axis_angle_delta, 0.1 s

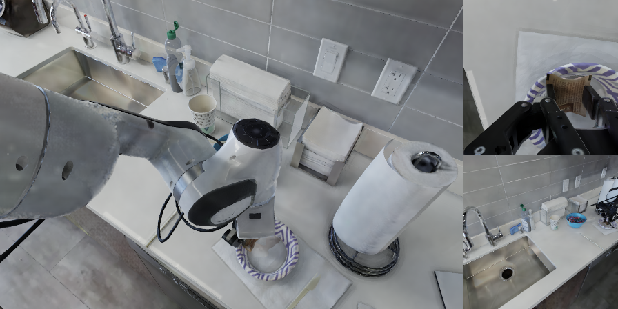R 539 -312 69, -3 0 -100, 100 -9 -3, 35. Camera 290 -451 724, 51 36 -78, 58 -81 0

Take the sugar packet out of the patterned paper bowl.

position: -0.9 1.8 0.6; rotation: -0.01 -0.08 -1.00 14.6; gripper: 0.0
